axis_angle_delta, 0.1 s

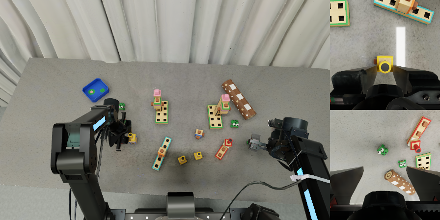R 246 -334 193, 28 -8 -96, 32 95 1, 79. L 337 205 74, -3 -26 -96, -100 8 1, 31. Camera 55 30 936, 43 1 -90, -1 -100 -2

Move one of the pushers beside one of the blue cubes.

right position: 0.0 0.0 0.0; rotation: 0.72 -0.29 0.63 0.1; gripper: 7.9
left position: 0.1 0.1 -0.5; rotation: 0.05 -0.58 -0.82 0.4; gripper: 0.0
